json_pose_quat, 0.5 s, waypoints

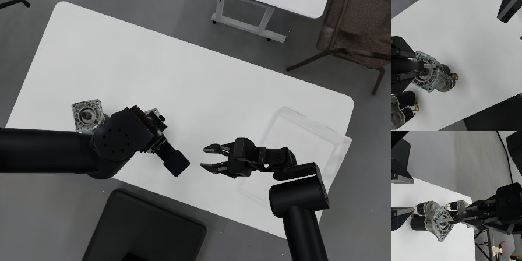R 452 -121 285, -26 82 -50, 96 21 -17, 35. L 470 46 302, 9 6 -99, -90 44 -6, 23. Camera 430 -98 1156, 9 4 -99, 36 -93 0
{"right": {"position": [0.452, -0.121, 0.285], "rotation": [0.430, -0.577, -0.647, -0.253], "gripper": 0.035}, "left": {"position": [0.470, 0.046, 0.302], "rotation": [0.057, -0.531, 0.845, 0.002], "gripper": 0.023}}

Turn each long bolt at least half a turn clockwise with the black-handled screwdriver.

{"right": {"rotation": [0.430, -0.577, -0.647, -0.252]}, "left": {"position": [0.468, 0.051, 0.300], "rotation": [0.057, -0.388, 0.920, -0.010], "gripper": 0.000}}
